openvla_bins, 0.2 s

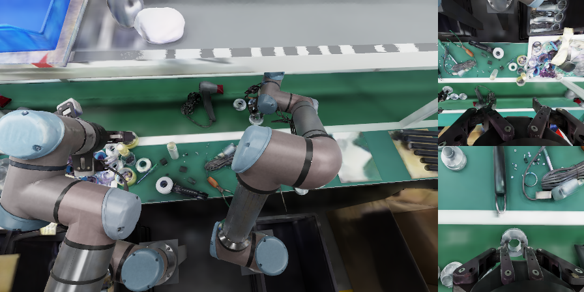R 205 -161 1067, -5 42 91, -99 6 -8, 33. L -327 -24 611, -11 -2 99, -99 5 -11, 87. Camera 968, 5 -42 -91

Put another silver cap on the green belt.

123 126 145 128 128 128 0 128 128 128 128 128 128 255
